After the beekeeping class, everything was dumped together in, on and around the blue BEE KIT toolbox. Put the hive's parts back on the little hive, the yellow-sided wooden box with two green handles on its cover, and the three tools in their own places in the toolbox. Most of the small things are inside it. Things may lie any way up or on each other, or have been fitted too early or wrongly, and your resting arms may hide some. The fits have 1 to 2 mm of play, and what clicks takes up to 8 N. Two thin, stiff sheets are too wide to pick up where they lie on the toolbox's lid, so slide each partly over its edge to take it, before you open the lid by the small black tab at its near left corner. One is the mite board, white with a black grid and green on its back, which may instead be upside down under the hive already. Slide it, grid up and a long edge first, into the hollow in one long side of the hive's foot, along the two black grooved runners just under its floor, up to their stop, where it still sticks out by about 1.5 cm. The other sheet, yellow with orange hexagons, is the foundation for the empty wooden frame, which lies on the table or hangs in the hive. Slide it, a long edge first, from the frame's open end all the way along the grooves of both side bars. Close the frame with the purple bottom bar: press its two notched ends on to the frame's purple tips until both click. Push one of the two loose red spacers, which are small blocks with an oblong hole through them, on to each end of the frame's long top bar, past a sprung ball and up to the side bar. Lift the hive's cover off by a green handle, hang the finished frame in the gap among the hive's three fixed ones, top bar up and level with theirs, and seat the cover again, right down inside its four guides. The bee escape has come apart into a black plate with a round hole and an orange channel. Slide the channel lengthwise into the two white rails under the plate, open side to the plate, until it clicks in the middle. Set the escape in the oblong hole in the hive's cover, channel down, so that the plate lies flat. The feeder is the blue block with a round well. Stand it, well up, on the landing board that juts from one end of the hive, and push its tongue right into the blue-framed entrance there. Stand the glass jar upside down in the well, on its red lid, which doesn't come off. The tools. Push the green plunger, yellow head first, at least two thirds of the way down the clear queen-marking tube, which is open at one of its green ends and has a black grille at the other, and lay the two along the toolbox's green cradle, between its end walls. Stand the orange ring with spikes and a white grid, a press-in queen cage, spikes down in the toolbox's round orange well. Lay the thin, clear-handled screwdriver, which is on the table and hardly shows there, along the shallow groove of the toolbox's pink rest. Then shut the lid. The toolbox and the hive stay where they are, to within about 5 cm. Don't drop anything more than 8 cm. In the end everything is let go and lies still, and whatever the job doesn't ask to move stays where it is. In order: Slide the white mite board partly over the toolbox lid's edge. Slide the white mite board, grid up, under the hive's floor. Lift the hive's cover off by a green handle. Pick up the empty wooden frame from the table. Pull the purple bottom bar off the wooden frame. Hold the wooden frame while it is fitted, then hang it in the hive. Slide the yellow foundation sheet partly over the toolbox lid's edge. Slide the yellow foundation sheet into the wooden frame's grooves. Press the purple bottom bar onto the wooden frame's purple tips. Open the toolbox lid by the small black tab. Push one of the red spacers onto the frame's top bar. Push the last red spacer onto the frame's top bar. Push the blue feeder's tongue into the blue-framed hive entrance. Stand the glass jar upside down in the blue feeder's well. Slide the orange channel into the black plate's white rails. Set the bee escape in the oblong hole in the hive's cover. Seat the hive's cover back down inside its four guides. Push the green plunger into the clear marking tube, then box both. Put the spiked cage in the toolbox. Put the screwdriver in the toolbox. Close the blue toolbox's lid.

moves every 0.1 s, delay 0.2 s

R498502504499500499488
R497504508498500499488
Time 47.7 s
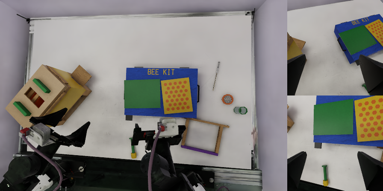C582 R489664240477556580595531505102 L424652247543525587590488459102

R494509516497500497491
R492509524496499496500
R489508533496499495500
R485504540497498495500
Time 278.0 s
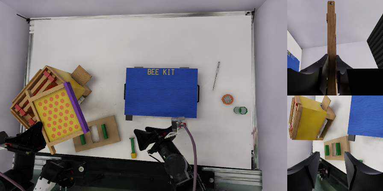C582 R479665235442538572562578509048 L401633243517487598500401487014

R483524504508508475500 L504515503494503502490
R483526505509509474500 L503512503495502501490
R486526508510511473500 L501511504495500501490
R488522510511512473500 L500510504495500501490
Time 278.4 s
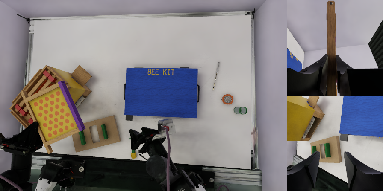C582 R474672234450545574574567510048 L399635243515489598501401488014

R486518510512512474500 L500508504496499501490
R485515510512512475500 L500506503497499500490
R491504510511510483500 L499503503
R493504509510509485500 L499501502
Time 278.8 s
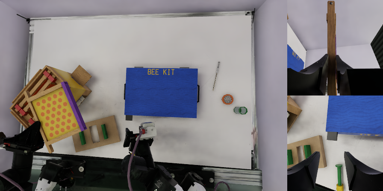C582 R467686233471555578592539507048 L399637243516492598502400491014

R494502508509509486500 L499499501
R489504505508508486500
R491502503506506490500 L498498500
R495501503506506492500 L499498500
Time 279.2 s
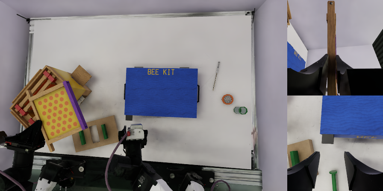C582 R465691234485554583598520504048 L399638244516494599502400493014

R497498503506505493500 L500498500
R493499503506505493500 L499498500
R492501502505504493500 L500498500
R493500502504504494500 L500498499
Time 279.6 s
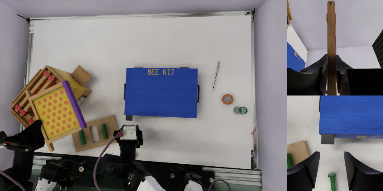C582 R463694234493553584599511501048 L399638244515494599502400493014

R494499502504504494500 L501498499
R494498501504503494500 L500498499
R495498501504503495500 L500498499
R497496501504502497500 L500498500
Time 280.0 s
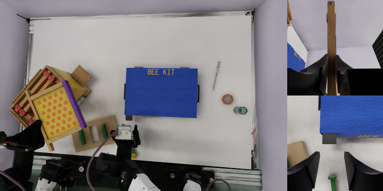C582 R461697234499553585600503499048 L399638244515494599502400493014

R498494501504502498500 L500498499
R498492501504502499500 L500498499
R497492501503501499500 L500498500
R497492501503501500500 L500498500
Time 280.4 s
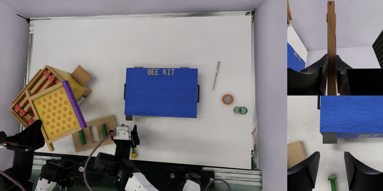C582 R461698234502552585600500498048 L399638244515494599502400493014

R497494502 L500498500
R499497501
hold
hold
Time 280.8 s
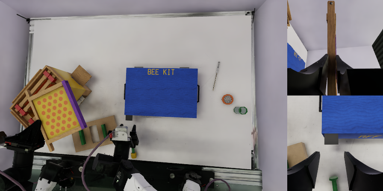C582 R460696235502550586600500497048 L399638244515493599502400493014

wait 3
R500502503
R500504506
R500506510
R499508514
R500510515
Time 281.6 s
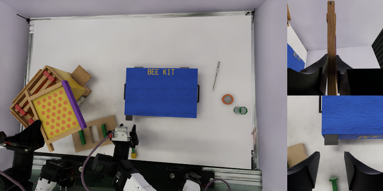C582 R460696235503549587600500497048 L399637244515493599502400493014

R500511515
R500512512
R499513509498497499500
R500515508497497499500
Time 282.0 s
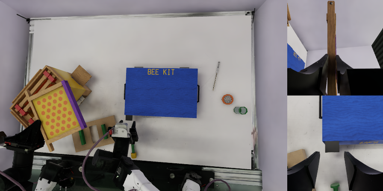C582 R460696239504548588600501495048 L399637244515493599502400493014

R500515508497497499500
R501515507497497499500
R501514504497497499500
R501512501497497499500
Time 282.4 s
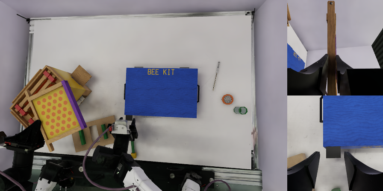C582 R459697242504547588600501495048 L399637244515493599502400493014

R501511500497497499500
R502511499497498499500
R502511499497498499500
R502510499497498499500
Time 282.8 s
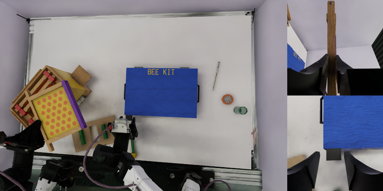C582 R459698243503547588600501496048 L399637244515493599502400493014

R501506500
R499503500
hold
hold
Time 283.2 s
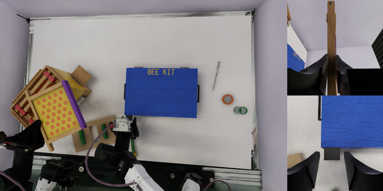C582 R460701242503550587600499497048 L399637244515493599502400493014

hold
hold
R501499500500500500492
R501499500500500500492
R501495500501500500484
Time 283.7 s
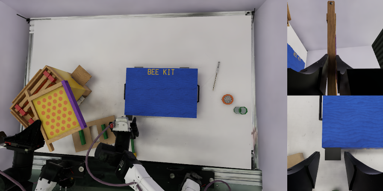C582 R459701242502550587600500498048 L399637244515493599502400493014

R502490500502500500484
R502480501503500500484
R500471502504501501484
R501456506505501502492
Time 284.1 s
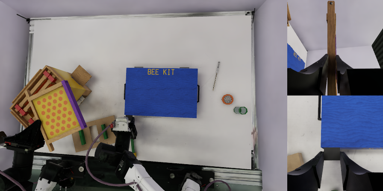C582 R460701242503550587600499498030 L399637244515493599502400493014

R501442509507501502492
R502426515510501502492
R502415520513501502490
R501428519512501501490
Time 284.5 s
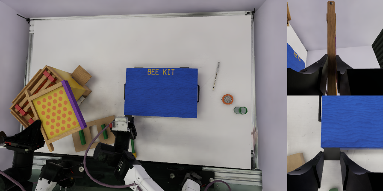C582 R460697243502550586600499498030 L399637244515493599502400493014

R501425526514501502490
R501423532515502502490
R501432529514502502490
R502426536515502502490
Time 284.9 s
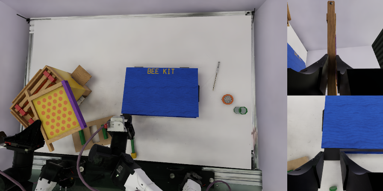C582 R460684245501548588600498499030 L399637244515493599502400493014

R503427540515502501490
R503437535514502501490
R503438542514502501490
R503446544513501499490
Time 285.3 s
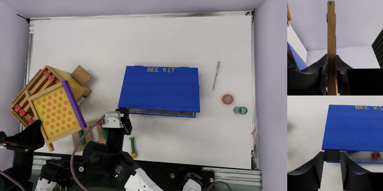C582 R459670253501541591600500499030 L399637244515493599502400493014

R502444554513501499490
R502445561513501499490
R502455559512500499490
R501464556510499499490
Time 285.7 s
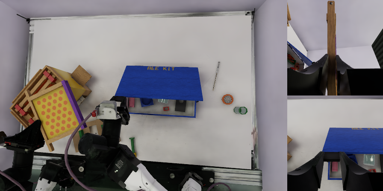C582 R460656265503532595600501497030 L399637244515493599502400493014

R501473547508498499490
R500478548507498499490
R500481549507497499490
R500484545506498499490
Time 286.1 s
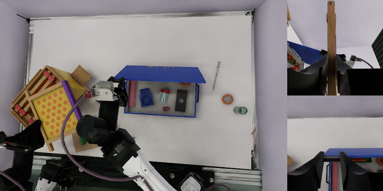C582 R461647280504523597600501495030 L399637244515493599502400493014

R500488546505498500490
R499492543504498500490
R499494537503497500490
R499497533502497500490
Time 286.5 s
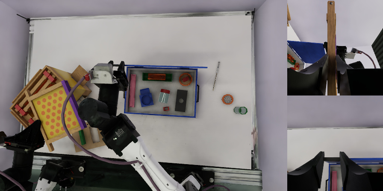C582 R461643293504518598600500496030 L399637244515493599502400493014

R499498528
R499499527
R499499522
R499500517
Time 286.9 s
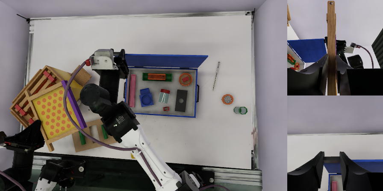C582 R462642302504516599600500496030 L399637244515493599502400493014

R499500514
R499501513
R499501514
R499501514
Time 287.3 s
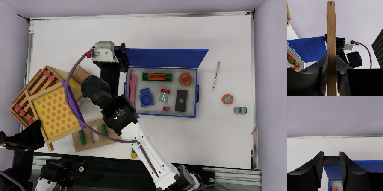C582 R462643307504516599600500496030 L399637244515493599502400493014

R499501514
R499501510
R499501507
R499500504
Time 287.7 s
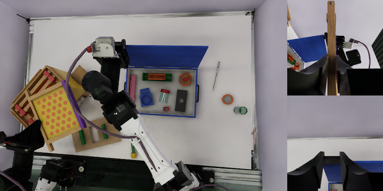C582 R462643310504516599600500496030 L399637244515493599502400493014

R499500504
R499500504
R499500504
R499500502
hold
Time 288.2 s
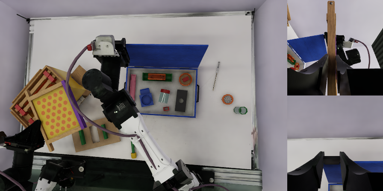C582 R462643311504516599600500496030 L399637244515493599502400493014

hold
hold
hold
hold
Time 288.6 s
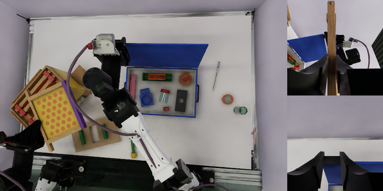C582 R462643311503516599600500497030 L399637244515493599502400493014

hold
R499500499500500500519
R499500499500500500519
R499499499500501500517
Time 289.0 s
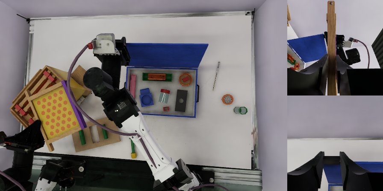C582 R462643311503516599600500497030 L399637244515493599502400493014

R500496499
R501495499502503501500
R502493500503503501500
R503492500503503501500
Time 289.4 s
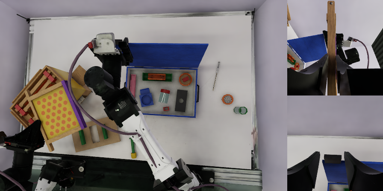C582 R462645311500519598600499500048 L399637244515493599502400493014

R503492496503503501500
R502491492503502502500
R502493483501501502500
R501494474
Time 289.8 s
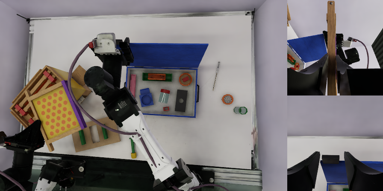C582 R463645312503518598600499497048 L399637244515493599502400493014

R506497463497498501512
R511502457493498501512
R519512457489498501509
R525522459485498500500
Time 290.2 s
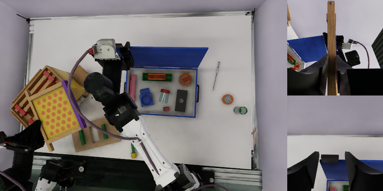C582 R463645306503518598600498498055 L399637244515493599502400493014

R523525464484498500500
R523527465483496500500
R523528465482496501500
R527531464481496501500
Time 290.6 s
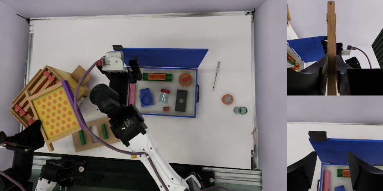C582 R468649297502527596600497498060 L399637244515493599502400493014

R529531463481496501500
R529532462480496502500
R527532461480495502500
R527533460480495502500
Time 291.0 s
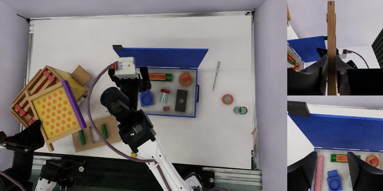C582 R476657288500543590600496501060 L399637244515493599502400493014

R527533459480495501500
R525532460480496501500
R518524468485496502500
R514521471486497502500
